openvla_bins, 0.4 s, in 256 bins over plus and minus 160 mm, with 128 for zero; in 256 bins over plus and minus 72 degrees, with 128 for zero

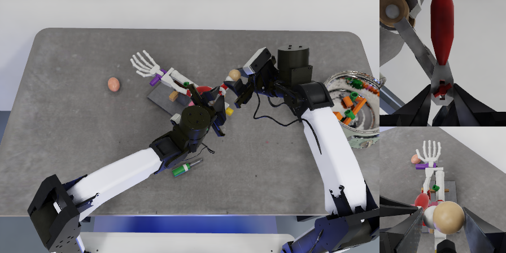R 111 -127 749, -65 -24 72, 63 -70 33, 41. L 79 -89 762, 47 -68 57, -49 -73 -47, 24. Camera 928, 2 -43 -90

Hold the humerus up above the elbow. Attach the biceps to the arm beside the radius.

127 128 128 129 128 127 0 127 128 128 128 127 129 106
